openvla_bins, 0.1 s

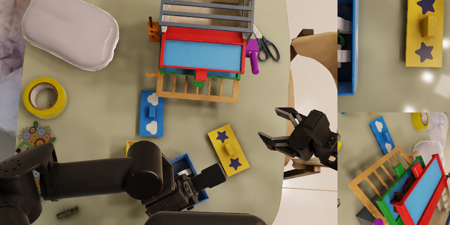R 251 28 984, -66 -35 67, 60 -78 18, 68. L 58 206 1079, 29 8 96, 43 88 -20, 16. Camera 1168, 0 -22 -97

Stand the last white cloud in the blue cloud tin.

128 128 128 128 128 128 162 128 128 131 128 128 128 0
